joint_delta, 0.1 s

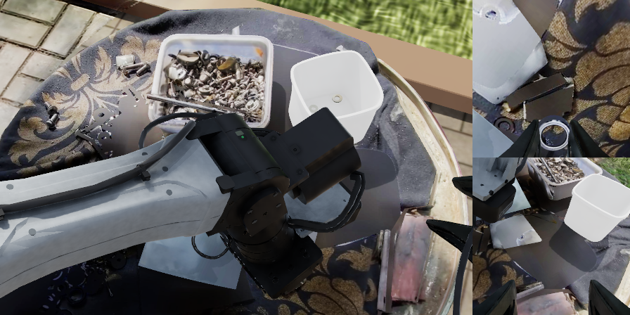R joints -13 75 39 -19 -54 -58, 307 -240 133, 51 71 -48, 85 -51 14, 50. L joints -54 126 101 -55 5 -4, 266 -72 44, 4 -19 -98, -76 -64 9, 21. Camera 14 -54 699, 51 5 -86, 8 -100 -1

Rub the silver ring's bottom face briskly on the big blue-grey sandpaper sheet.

R574513471585531564499 L527452463515472424495
